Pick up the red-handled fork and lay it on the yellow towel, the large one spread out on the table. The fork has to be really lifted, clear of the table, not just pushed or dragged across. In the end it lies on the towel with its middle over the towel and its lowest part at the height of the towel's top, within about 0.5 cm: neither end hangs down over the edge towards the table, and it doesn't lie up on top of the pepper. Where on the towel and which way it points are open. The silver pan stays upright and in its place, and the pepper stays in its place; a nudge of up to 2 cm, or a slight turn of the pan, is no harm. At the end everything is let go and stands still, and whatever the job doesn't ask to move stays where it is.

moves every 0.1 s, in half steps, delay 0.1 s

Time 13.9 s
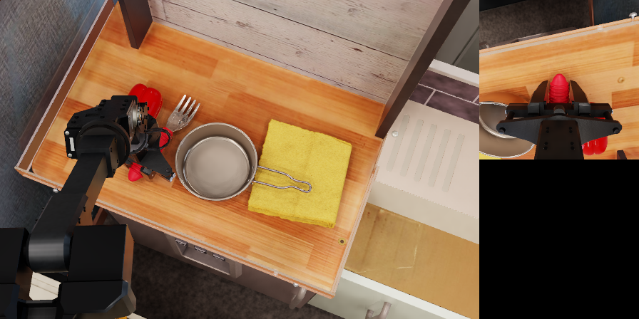C572 R467688307501600502417500555025

R508442501
R512442503
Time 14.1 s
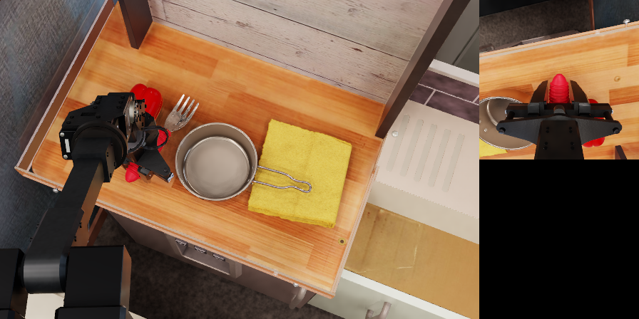C572 R466683306501600500416500555025

R508462505
R507482507
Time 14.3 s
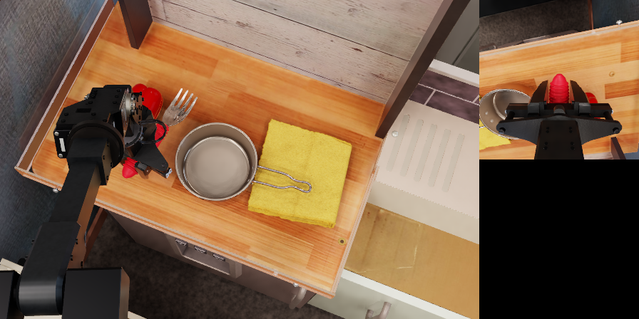C572 R467678306501600501416500555025

R506492505
R506492503
